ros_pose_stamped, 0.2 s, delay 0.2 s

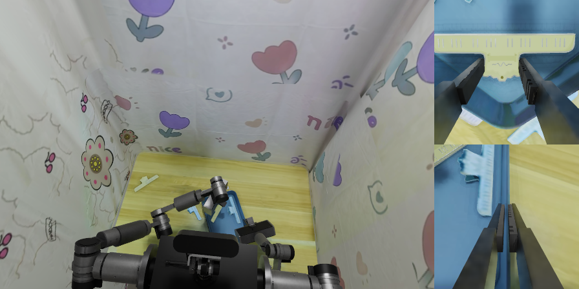R 305 -154 38, 58 23 -78, 37 -93 0, 4. L 369 2 23, 0 0 -100, -92 39 0, 35. Camera -91 -27 1310, 54 4 -84, 10 -99 2
right_pose: {position: {x: 0.3045, y: -0.1535, z: 0.0381}, orientation: {x: -0.927, y: -0.180, z: -0.324, w: 0.061}}
right_gripper: {position: 0.0043}
left_pose: {position: {x: 0.3686, y: 0.0015, z: 0.0234}, orientation: {x: -0.551, y: 0.834, z: -0.001, w: 0.000}}
left_gripper: {position: 0.0352}

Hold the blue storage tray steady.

right_gripper: {position: 0.0000}
left_pose: {position: {x: 0.3685, y: 0.0015, z: 0.0234}, orientation: {x: -0.553, y: 0.833, z: 0.000, w: -0.001}}
left_gripper: {position: 0.0511}
